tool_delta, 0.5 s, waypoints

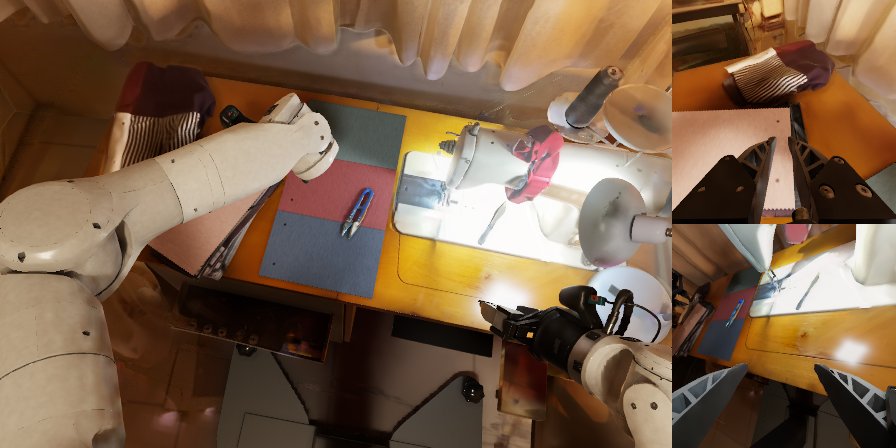R 255 729 165, -39 72 57, 89 46 2, 82. L -189 730 447, -52 76 38, 58 -1 82, 15. Camera 800, -1 92 40, 100 1 0

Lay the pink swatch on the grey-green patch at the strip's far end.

R517472534490498494500 L494504509503500497499
